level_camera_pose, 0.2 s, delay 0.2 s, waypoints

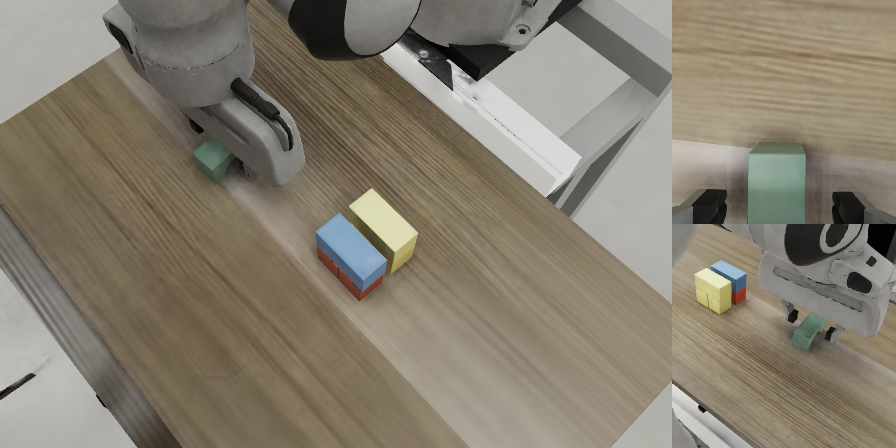R -113 529 354, 0 100 -1, -73 1 68, 60. Camera 558, 0 90 44, 100 1 0
R472632338500600499427501568060

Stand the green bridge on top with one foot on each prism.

R472634338500600499427501568060
